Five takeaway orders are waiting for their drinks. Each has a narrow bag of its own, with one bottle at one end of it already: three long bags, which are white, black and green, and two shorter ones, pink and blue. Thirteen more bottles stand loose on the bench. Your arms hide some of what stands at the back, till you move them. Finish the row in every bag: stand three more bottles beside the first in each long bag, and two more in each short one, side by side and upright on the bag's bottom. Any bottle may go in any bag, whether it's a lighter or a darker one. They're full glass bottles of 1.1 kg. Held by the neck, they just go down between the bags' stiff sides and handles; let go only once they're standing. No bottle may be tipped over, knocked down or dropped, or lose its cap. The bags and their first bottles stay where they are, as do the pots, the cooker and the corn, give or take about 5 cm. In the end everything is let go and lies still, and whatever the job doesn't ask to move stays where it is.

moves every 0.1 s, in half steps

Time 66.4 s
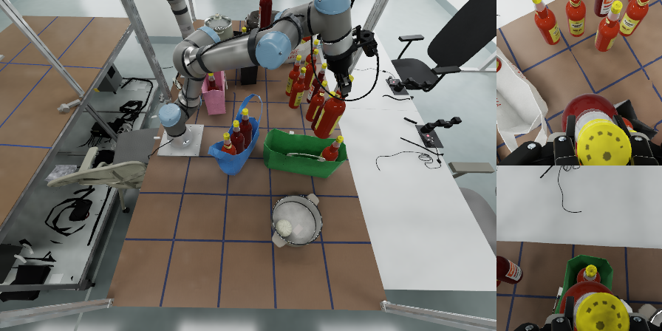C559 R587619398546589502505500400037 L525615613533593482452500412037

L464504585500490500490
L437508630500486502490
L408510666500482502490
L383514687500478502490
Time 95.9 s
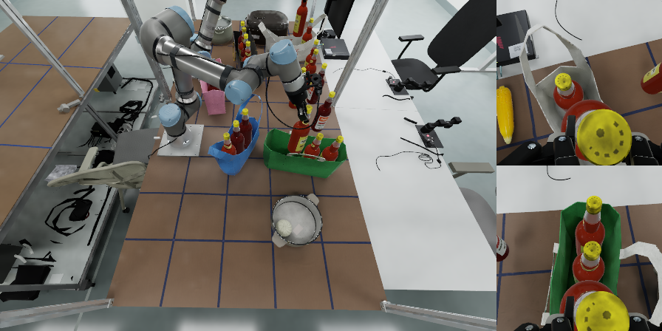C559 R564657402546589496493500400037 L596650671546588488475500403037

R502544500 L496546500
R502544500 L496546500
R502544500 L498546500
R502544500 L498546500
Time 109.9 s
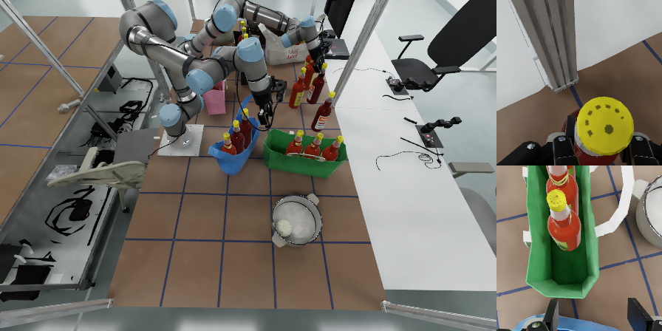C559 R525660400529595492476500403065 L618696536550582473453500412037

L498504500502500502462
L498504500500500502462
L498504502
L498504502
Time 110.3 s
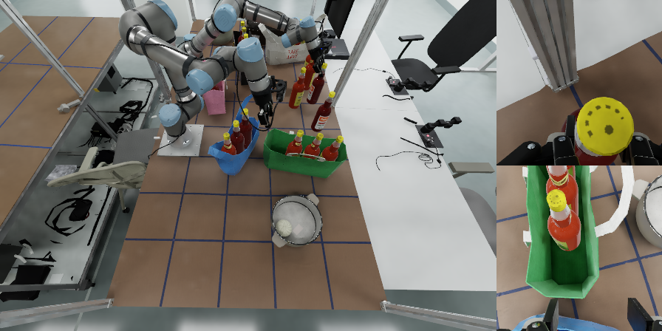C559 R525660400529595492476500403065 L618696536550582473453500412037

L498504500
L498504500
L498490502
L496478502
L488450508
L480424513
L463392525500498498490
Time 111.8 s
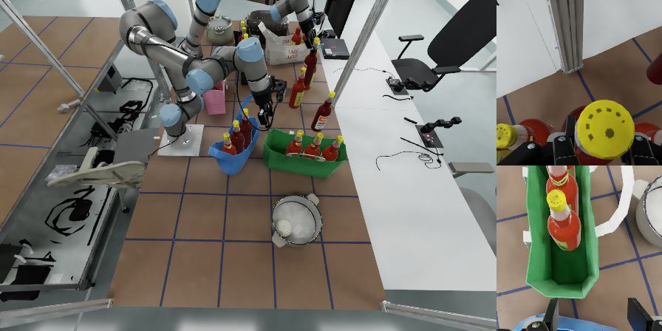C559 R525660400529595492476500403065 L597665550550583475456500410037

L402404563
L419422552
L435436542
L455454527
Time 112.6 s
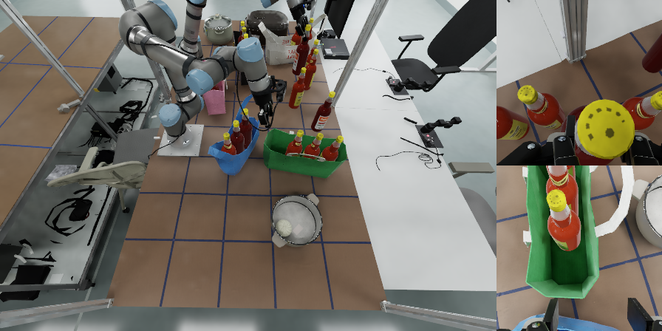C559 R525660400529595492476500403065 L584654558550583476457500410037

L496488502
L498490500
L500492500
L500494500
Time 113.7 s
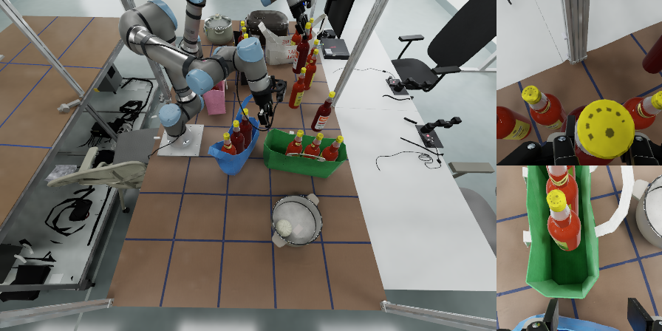C559 R525660400529595492476500403065 L585653561551583476457500410037

L526496723504500506490
L522490802504500506490
L515492756
L500488796
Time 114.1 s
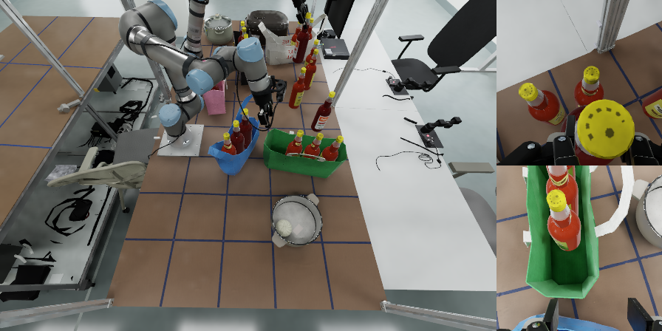C559 R525660400529595492476500403065 L588651591549584477457501410037

L492492716
L477488761498500502490
L456484793
L460486741
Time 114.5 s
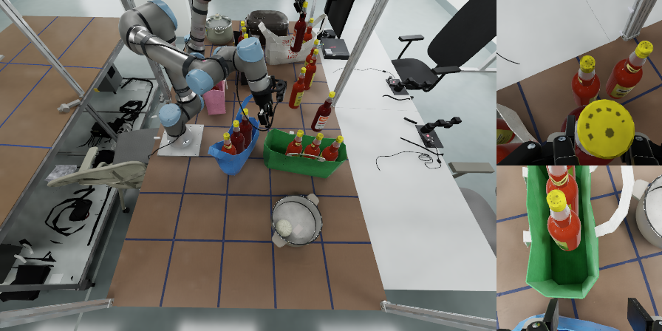C559 R525660400529595492476500403065 L586649622548584477457500410037

L443482760496500498490
L432480748
L445482691
L443484676498498494490
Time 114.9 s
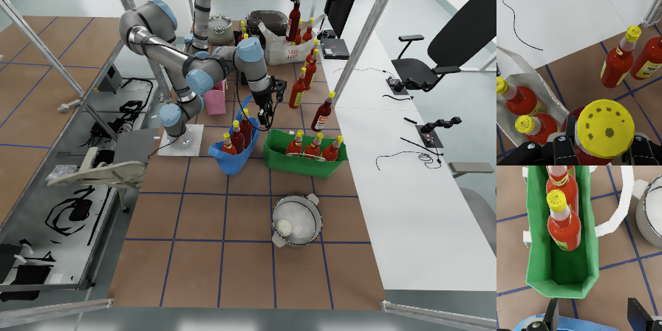C559 R525660400529595492476500403065 L579647651549584476457500410037

L453486631
L466490589
L477498555
L487502528
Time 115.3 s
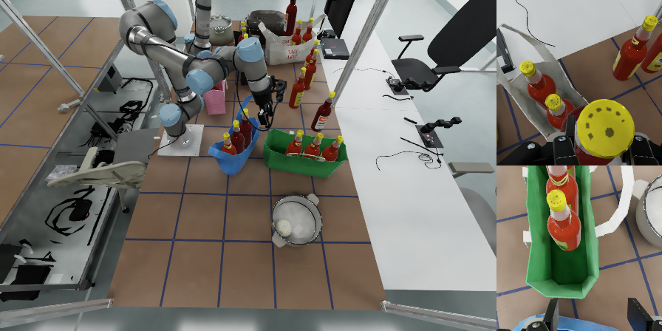C559 R525660400529595492476500403065 L575645663551583476457500410037

L492502512
L496504504
L498504500
L498504500
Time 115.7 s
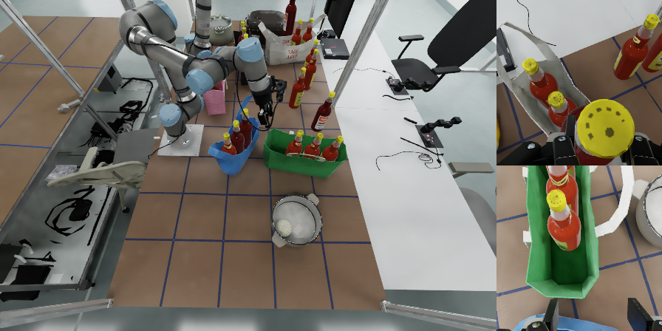C559 R525660400529595492476500403065 L574645665551583476457500410037

hold
hold
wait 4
L500512500
L500524500
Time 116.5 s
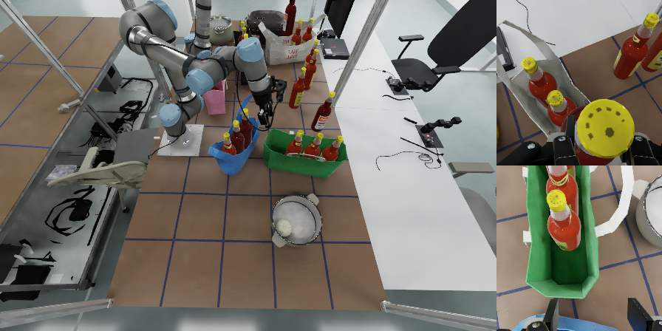C559 R525660400529595492476500403065 L574646664551583476457500410037

L498534500
L498540500
L498544500
L498546500
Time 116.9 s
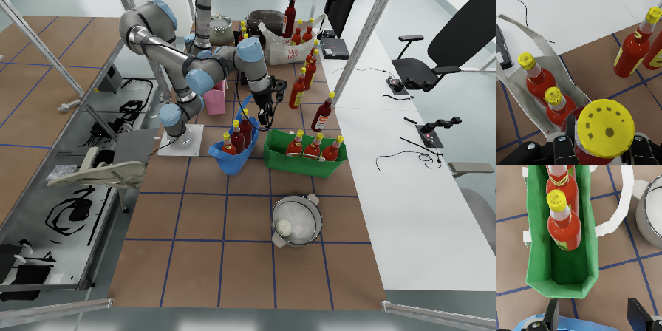C559 R525660400529595492476500403065 L574651664551583476457500410037

L500548502
L500550502
L500550502
L500552502
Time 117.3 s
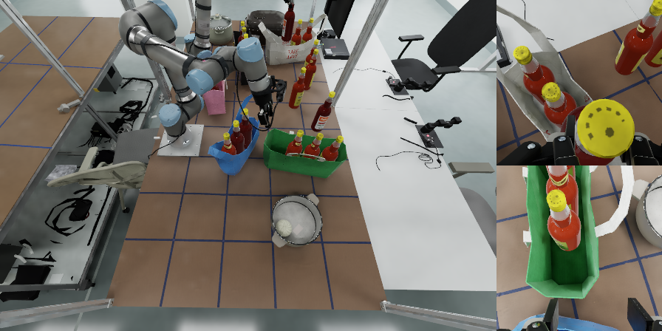C559 R525660400529595492476500403065 L574656664551583476457500410037

L500552502
L502552502
L502554502
L502554502
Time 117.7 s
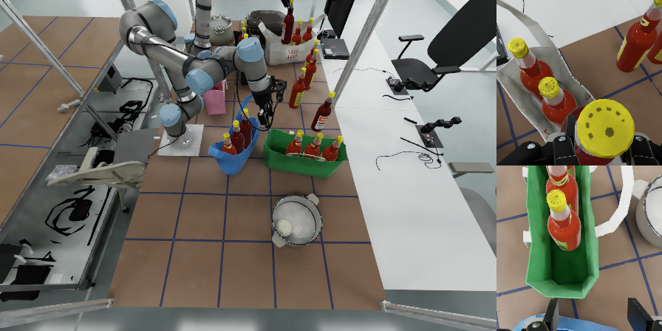C559 R525660400529595492476500403065 L574662664551583476457500410037

L502554502
L500554500
L500554500
L500554500
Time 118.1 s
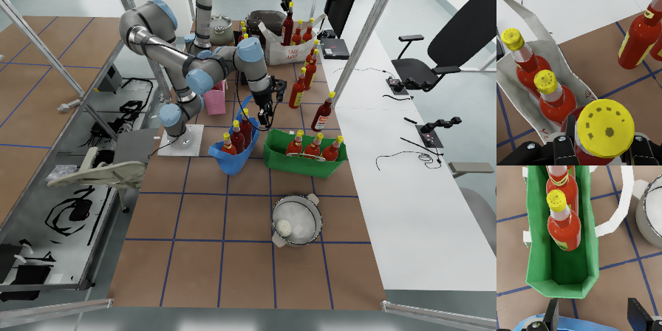C559 R525660400529595492476500403065 L574668664551583476457500410037

L502554500
L502552502
L502552502
L502552500
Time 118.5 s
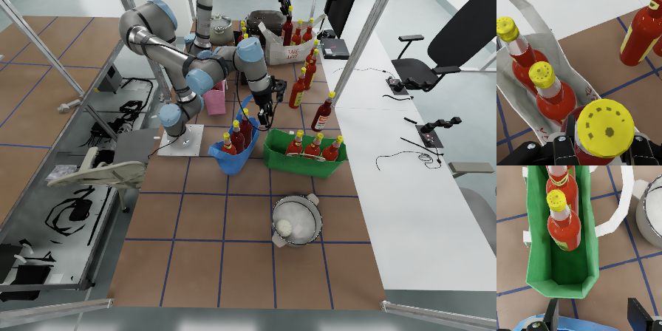C559 R525660400529595492476500403065 L574673664551583476457500410037

L500554500
L500554500
L500554500
L500552500
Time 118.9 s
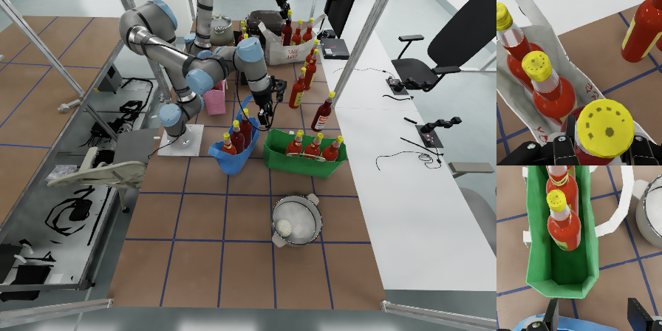C559 R525660400529595492476500403065 L574680664551583476457500410037

L502550500
L502548500
L502542500
L502540500
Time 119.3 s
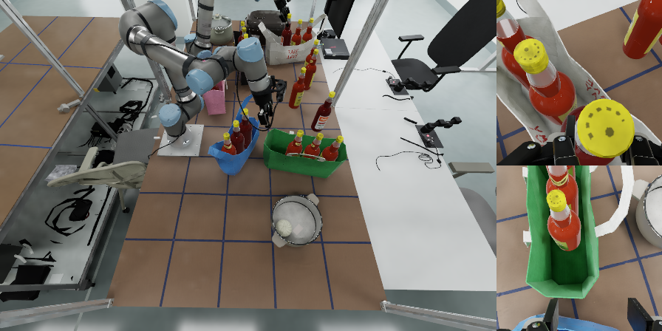C559 R525660400529595492476500403065 L574685664551583476457500410037

L500536500
L500534500
L500530500
L500528500
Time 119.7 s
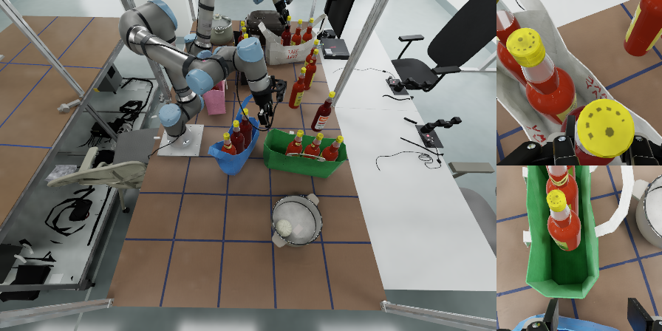C559 R525660400529595492476500403065 L574689664551583476457500410037

L500526500
L502524502
L502522502
L502520502
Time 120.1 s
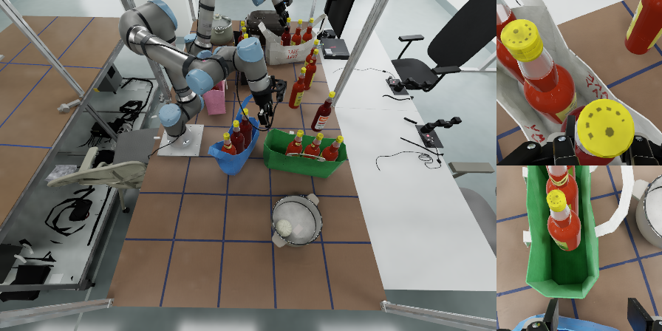C559 R525660400529595492476500403065 L574691664551583476457500410037

L500518500
L500518500
L500516500
L500514500
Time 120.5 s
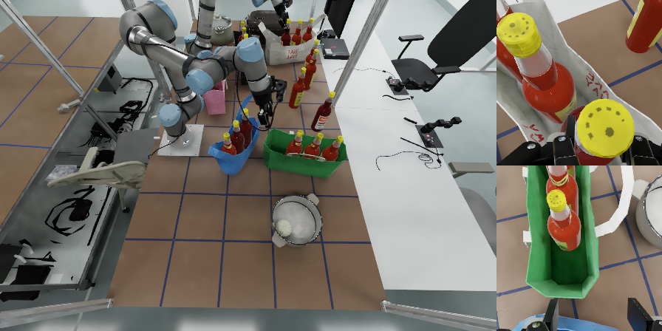C559 R525660400529595492476500403065 L574693664551583476457500410037

L500514500
L500512500
L502512500
L502512500
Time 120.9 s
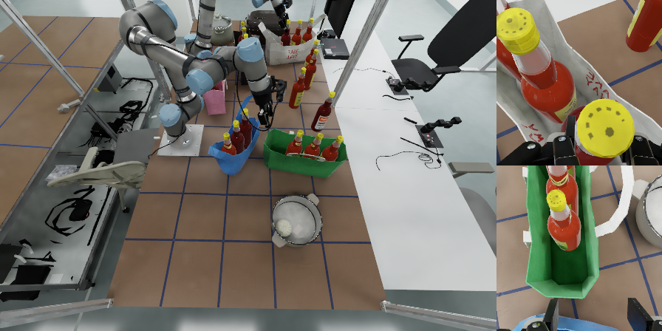C559 R525660400529595492476500403065 L574694664551583476457500410037

L502512500
L500510500
L500510500
L500510500
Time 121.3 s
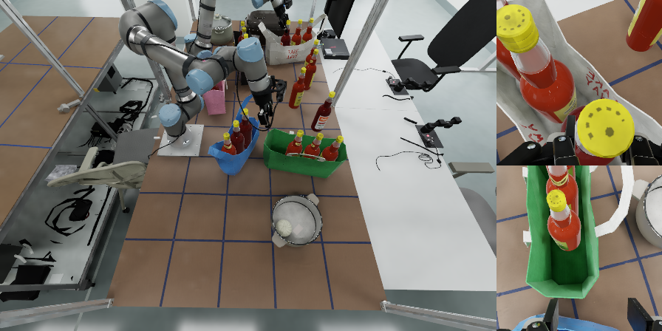C559 R525660400529595492476500403065 L574695664551583476457500410037

L500508502
L502508502
L502508502
L502510500
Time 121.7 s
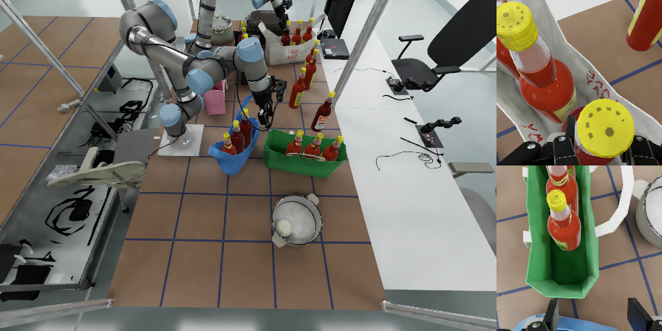C559 R525660400529595492476500403065 L574696664551583476457500410037

L500510500
L500508500
L500508500
L500506500
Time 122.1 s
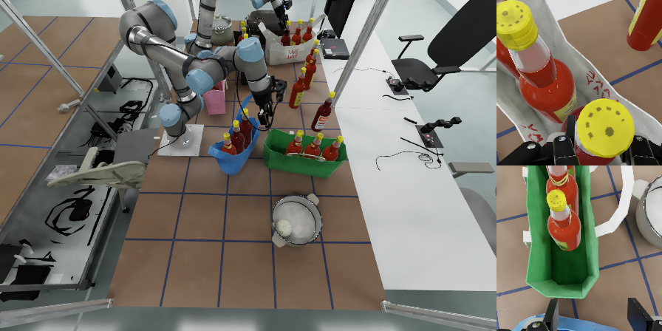C559 R525660400529595492476500403065 L574696664551582476457500410037

L500506500
L500506500
L500506500
L500506500
L498506502
L498506502
L498506500
L498504500498500502528
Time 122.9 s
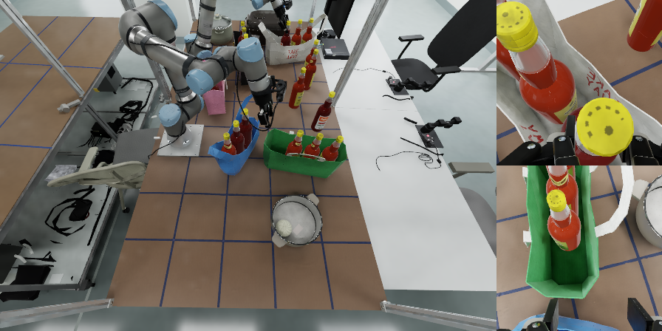C559 R525660400529595492476500403065 L574696664552582476457501410037

L498504500498500502528
L498502500498500502528
L498502500498500502528
L502488498500500502528
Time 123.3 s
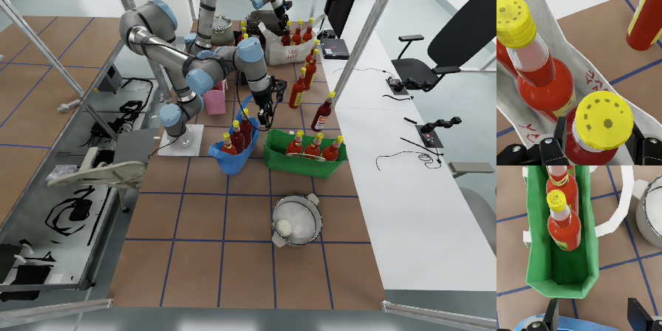C559 R525660400529595492476500403065 L574697664551583476457499410060

L508472498500500500511
L520446493
L528424489
L531400467
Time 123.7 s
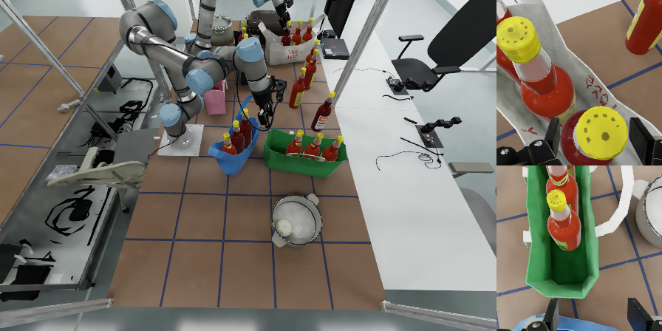C559 R525660400529595492476500403065 L576692664551583475457499410065

L531384447502502500500
L524380419502504500500
L517380400502506502500
L509386384502506502500
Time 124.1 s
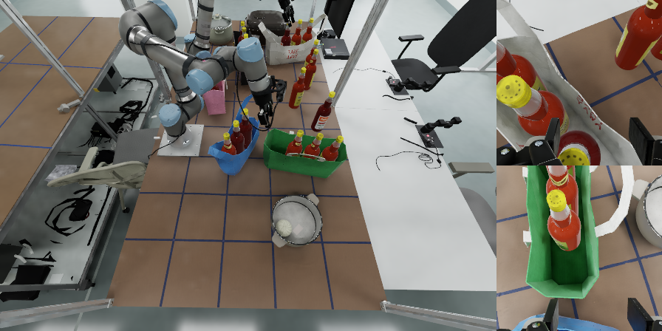C559 R525660400529595492476500403065 L579679655550583475456500410065

L503390374502508504500
L499402380502508504500
L497412388502508504500
L498428408502506502500
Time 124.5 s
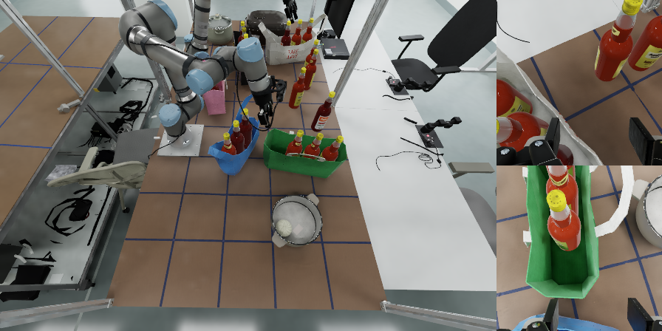C559 R525660400529595492476500403065 L579668641548584474453499412065

L496442426502506502500
L497458450
L497472468
L498482482
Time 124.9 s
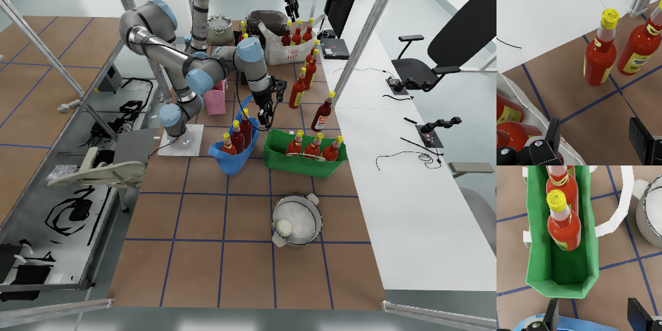C559 R525660400529595492476500403065 L579663634546585474452499413065

L500488492
L500490496
L500492498
L500492500
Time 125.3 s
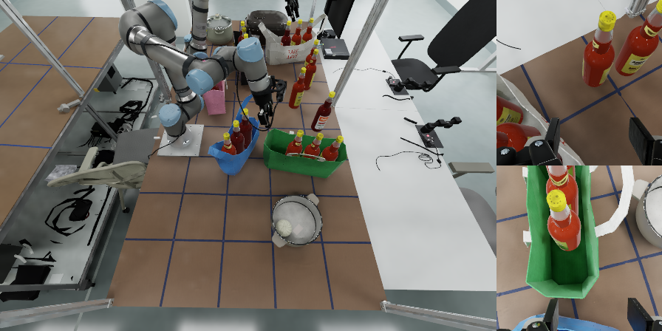C559 R525660400529595492476500403065 L579662633546585474451500413065

L500494500
hold
hold
hold
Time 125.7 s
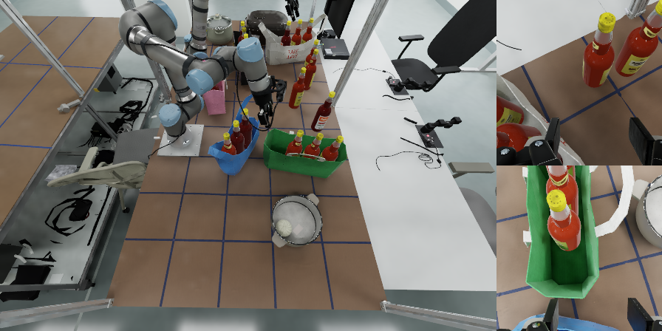C559 R525660400529595492476500403065 L579661633547585474451500413065

hold
L505506480
L522512421500504504500
L542524335502508506500
L555536232502514510500
L548532263502512508500
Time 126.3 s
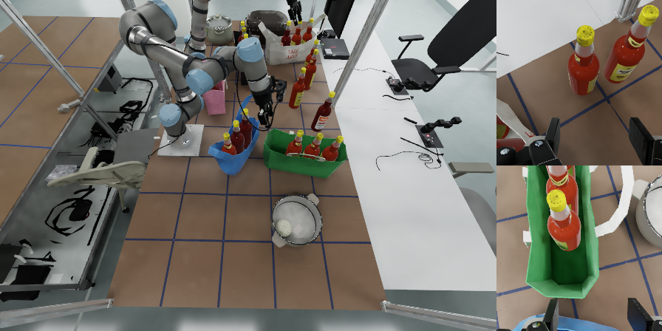C559 R525660400529595492476500403065 L583663617544586473449499414065

L542540191504516508500
L526532263504512506500
L512540196504514506500
L504532264504510504500
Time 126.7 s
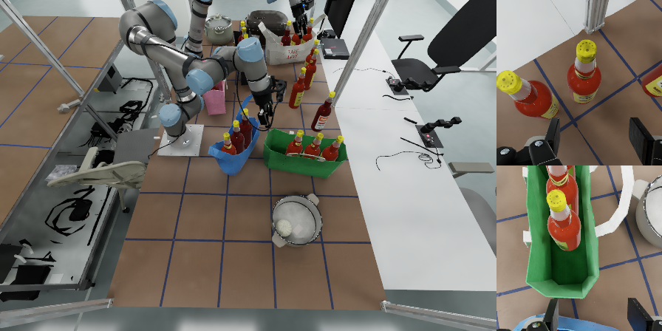C559 R525660400529595492476500403065 L587667584540587472444499417065

L486538202504512504500
L484530272504510504500
L467536231504510504500
L471528299502508502500
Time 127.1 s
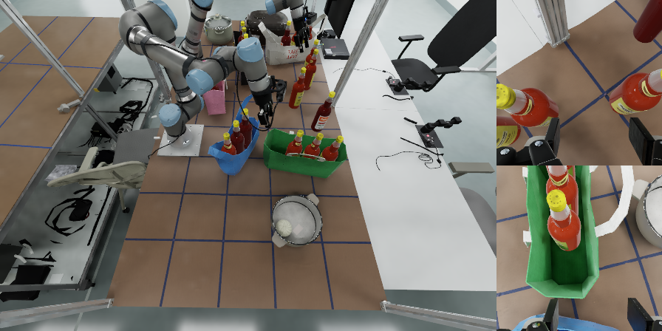C559 R525660400529595492476500403065 L585671553537588472440499420065

L458530285502508502500
L459526319502508500500
L468520365
L480514412
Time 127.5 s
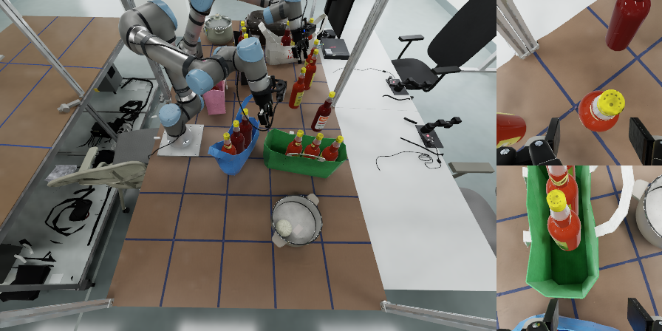C559 R525660400529595492476500403065 L581673531536589471438500422065

L489510452
L495508476
L498506488
L500506494
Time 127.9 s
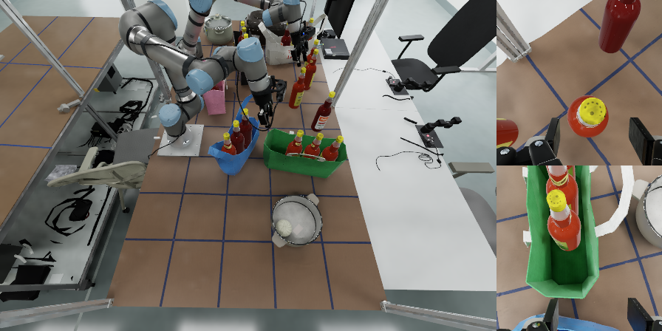C559 R525660400529595492476500403065 L580674527536589471437500422065

L500504498
hold
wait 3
L502512500
L504524498
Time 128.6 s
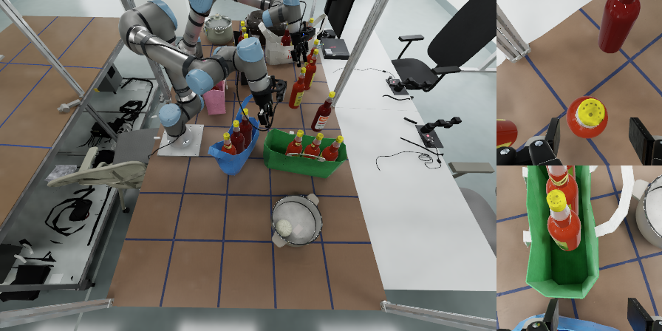C559 R525660400529595492476500403065 L580675527536589471437500422065

L506536498
L508544496
L508548494
L508544494
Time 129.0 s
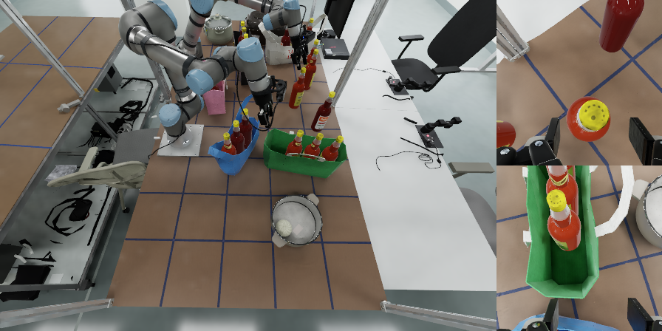C559 R525660400529595492476500403065 L581679526536589471437500422065

L506544494
L506546492
L506548492
L506550492
